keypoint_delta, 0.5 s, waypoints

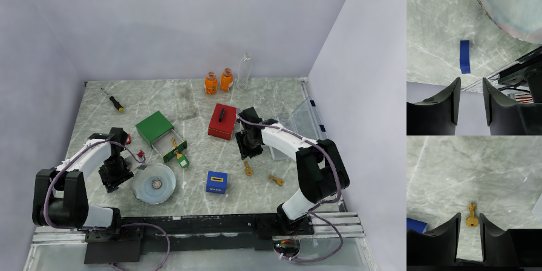R 181 899 452, -8 96 27, 97 1 25, 27. L -350 888 319, -15 98 -13, 58 -2 -82, 33. Camera 952, 0 85 52, 100 0 0

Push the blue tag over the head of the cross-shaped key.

R502538496507501497498501495 L500532506495503513501500506
